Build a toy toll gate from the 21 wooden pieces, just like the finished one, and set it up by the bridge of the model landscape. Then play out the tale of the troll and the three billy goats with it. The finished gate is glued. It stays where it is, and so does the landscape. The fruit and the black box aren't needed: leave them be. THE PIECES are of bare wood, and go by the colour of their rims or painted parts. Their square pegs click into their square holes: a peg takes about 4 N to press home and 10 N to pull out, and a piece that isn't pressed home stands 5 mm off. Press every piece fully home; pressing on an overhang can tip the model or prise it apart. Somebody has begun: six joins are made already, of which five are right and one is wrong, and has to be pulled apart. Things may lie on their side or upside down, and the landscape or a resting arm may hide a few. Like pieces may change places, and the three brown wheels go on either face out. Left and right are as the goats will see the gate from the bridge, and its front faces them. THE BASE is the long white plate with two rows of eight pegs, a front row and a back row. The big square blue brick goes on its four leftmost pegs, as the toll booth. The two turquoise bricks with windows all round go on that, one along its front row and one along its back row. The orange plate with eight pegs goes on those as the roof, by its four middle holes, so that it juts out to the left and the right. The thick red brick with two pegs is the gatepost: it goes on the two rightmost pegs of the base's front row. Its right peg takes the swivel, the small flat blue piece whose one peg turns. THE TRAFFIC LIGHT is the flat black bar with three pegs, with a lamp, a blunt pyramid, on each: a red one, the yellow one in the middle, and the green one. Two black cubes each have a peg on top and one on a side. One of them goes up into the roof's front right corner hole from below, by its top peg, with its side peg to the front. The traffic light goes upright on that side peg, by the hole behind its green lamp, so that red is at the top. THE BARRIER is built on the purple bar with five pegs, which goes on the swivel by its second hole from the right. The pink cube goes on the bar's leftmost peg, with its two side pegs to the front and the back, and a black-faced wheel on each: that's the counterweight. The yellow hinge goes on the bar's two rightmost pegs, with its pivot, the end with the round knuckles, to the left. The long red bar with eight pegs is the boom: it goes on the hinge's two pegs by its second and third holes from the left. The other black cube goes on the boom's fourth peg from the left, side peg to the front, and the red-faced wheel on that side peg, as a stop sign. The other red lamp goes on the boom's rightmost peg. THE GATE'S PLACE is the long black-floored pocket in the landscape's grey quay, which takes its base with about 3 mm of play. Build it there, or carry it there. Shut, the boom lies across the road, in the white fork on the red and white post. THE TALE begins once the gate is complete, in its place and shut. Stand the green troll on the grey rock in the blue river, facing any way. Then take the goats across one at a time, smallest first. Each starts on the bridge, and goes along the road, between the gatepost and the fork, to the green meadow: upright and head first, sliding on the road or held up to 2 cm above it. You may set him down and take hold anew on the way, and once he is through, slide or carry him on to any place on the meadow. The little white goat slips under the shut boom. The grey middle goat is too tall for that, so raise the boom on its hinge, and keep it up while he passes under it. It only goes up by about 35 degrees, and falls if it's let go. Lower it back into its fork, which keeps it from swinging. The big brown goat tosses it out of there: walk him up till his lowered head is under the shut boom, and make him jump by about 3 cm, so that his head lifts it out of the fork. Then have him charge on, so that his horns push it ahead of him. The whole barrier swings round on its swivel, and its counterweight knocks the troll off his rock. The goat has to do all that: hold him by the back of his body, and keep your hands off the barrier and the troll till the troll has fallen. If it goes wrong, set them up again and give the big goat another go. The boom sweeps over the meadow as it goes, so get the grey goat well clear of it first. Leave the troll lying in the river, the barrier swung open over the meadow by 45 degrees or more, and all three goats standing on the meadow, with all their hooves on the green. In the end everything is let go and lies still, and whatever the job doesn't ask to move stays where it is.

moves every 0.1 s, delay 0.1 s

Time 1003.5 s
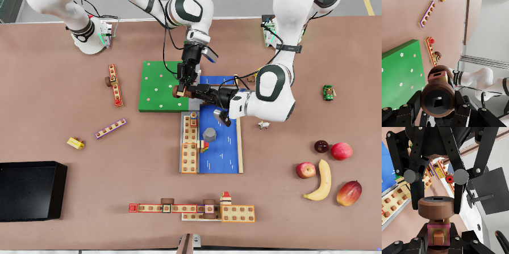C571 R491701352476535409457412478032e405616424 L498698352415535538462407501052e587612424

L496503493
L497503496
L498502498
L499502499
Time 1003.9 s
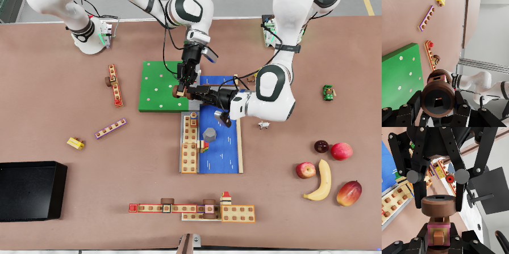C571 R491701352476535410457412478032e405616424 L498698350413535536463407500052e587612424

L499502499
hold
hold
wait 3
L499502499
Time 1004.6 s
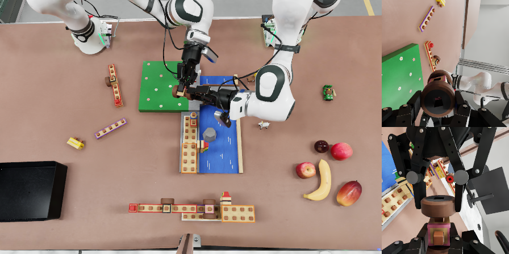C571 R491701352476535410457412478032e405616424 L497699350413535536463407500052e586612424

L498502499499501499490
L498502499
L498501499
L498501499
